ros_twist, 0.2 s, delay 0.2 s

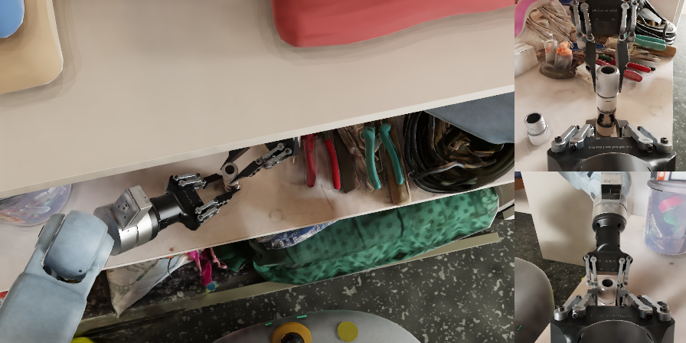R 407 39 84, -33 81 -49, 93 38 0, 26. L 406 40 17, 28 -79 -55, -94 -34 0, 27. Camera 136 55 1003, 28 -6 -96, -22 -98 0

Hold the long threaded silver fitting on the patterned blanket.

right_twist: {linear: {x: -0.004, y: -0.003, z: -0.003}, angular: {x: 0.01, y: -0.01, z: -0.77}}
right_gripper: {position: 0.000}
left_twist: {linear: {x: -0.002, y: -0.001, z: 0.000}, angular: {x: 0.00, y: 0.00, z: 0.00}}
left_gripper: {position: 0.000}
